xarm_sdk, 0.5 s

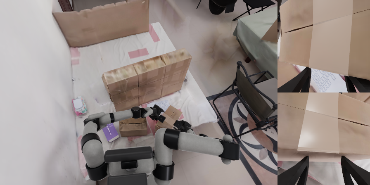R 267 -330 145, 68 39 -62, 69 -63 35, 49. L 357 -235 148, 5 -70 -71, -60 54 -58, 49. Camera -116 -43 1228, 54 -3 -84, -9 -100 -2
right.set_servo_cartesian([266.7, -329.6, 144.6, 150.2, -44.4, 69.3])
right.set_gripper_position(466)
left.set_servo_cartesian([357.4, -234.9, 148.4, -140.7, -23.2, -150.0])
left.set_gripper_position(462)

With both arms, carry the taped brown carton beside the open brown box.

right.set_servo_cartesian([274.7, -310.1, 119.6, 149.1, -46.8, 71.5])
right.set_gripper_position(471)
left.set_servo_cartesian([332.0, -248.4, 121.8, -139.9, -25.7, -153.1])
left.set_gripper_position(471)
